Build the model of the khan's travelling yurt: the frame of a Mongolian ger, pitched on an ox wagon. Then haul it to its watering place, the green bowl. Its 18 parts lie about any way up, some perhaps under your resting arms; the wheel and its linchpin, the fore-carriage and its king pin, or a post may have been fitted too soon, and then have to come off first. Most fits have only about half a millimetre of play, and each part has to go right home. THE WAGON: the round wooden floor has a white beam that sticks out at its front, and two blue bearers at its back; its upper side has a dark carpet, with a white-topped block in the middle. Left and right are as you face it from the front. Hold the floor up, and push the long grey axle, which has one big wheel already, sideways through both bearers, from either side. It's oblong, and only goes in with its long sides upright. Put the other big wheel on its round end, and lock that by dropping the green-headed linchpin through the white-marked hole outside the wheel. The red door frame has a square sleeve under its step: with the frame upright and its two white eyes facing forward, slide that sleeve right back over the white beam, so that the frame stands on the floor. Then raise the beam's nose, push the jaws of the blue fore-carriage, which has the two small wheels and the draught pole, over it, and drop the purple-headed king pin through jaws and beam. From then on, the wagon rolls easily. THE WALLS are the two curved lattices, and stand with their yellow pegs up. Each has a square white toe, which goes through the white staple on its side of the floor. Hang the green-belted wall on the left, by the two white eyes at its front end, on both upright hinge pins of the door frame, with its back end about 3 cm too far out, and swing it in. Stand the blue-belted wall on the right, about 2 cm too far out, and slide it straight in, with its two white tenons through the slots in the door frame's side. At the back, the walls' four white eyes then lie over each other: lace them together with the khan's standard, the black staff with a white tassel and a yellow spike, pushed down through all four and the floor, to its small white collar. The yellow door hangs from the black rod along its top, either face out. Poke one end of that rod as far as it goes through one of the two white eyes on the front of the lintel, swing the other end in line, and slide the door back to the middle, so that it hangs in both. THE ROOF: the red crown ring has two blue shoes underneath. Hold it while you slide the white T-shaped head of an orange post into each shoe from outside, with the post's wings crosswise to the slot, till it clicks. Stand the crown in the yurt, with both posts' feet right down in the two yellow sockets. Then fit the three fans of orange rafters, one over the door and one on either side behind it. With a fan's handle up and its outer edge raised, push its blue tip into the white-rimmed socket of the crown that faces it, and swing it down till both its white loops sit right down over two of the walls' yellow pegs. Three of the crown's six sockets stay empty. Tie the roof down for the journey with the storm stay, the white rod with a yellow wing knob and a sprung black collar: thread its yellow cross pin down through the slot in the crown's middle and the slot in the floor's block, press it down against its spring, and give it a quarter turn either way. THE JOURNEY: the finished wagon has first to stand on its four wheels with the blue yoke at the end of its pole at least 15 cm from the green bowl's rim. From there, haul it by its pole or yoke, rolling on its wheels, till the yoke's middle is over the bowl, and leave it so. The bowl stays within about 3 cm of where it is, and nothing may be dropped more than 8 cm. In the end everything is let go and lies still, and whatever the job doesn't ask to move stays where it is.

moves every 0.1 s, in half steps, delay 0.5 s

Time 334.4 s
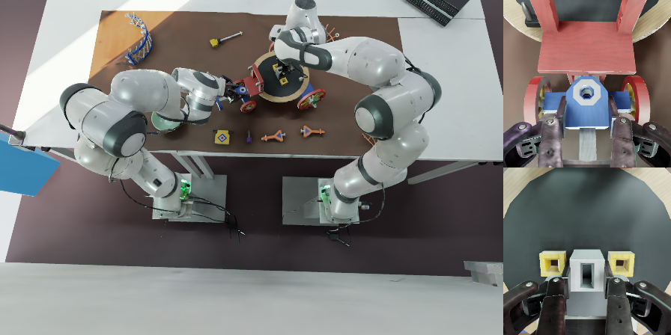C577 R531758424488599495461500592034e590652326 L487768405565572526538498408041e407647315

R496504500
R496502500
R496502500
R496502500
